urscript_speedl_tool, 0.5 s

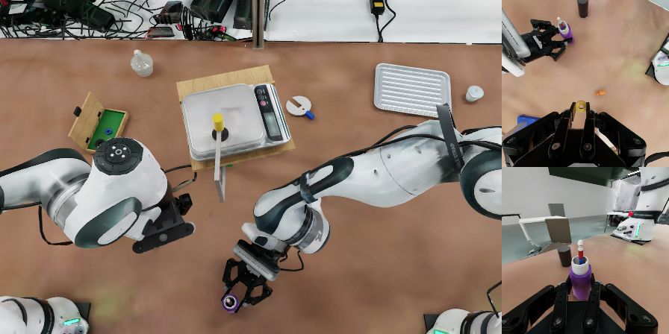R -58 975 65, -55 40 -73, -79 1 61, 41. L -201 817 237, 0 100 0, -92 0 -39, 26. Camera 1023, -1 91 42, 100 1 0

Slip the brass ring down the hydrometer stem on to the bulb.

speedl(in_tool([0.000, 0.000, 0.000, 0.00, 0.00, 0.00]), a=5) # right
rq_move(255) # right
speedl(in_tool([0.120, -0.035, 0.002, 0.00, 0.00, 0.13]), a=5) # left
rq_move(254) # left
